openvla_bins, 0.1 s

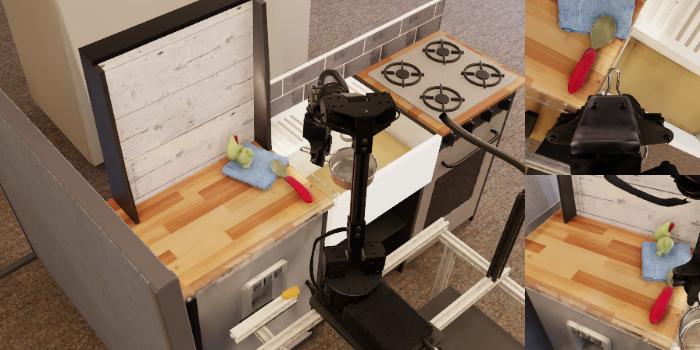R 116 -41 1350, -1 69 73, 39 -67 64, 22. Camera 1134, 0 -71 -71

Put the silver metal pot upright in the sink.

129 128 130 127 117 118 0
